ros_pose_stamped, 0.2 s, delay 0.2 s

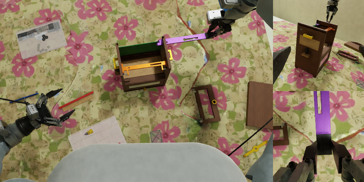R 583 -303 244, -4 26 -96, 99 14 -1, 24. L 312 249 292, 55 -84 -3, -82 -54 20, 100. Camera 97 6 1200, 26 0 -97, -2 -100 0
right_pose: {position: {x: 0.5835, y: -0.3031, z: 0.2439}, orientation: {x: -0.651, y: -0.748, z: -0.084, w: 0.102}}
right_gripper: {position: 0.0238}
left_pose: {position: {x: 0.3117, y: 0.2487, z: 0.2916}, orientation: {x: 0.661, y: -0.277, z: 0.578, w: 0.390}}
left_gripper: {position: 0.1003}

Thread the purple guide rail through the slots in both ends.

right_pose: {position: {x: 0.5786, y: -0.2665, z: 0.2437}, orientation: {x: -0.650, y: -0.748, z: -0.086, w: 0.103}}
right_gripper: {position: 0.0000}
left_pose: {position: {x: 0.3115, y: 0.2487, z: 0.2915}, orientation: {x: 0.661, y: -0.278, z: 0.578, w: 0.390}}
left_gripper: {position: 0.1010}
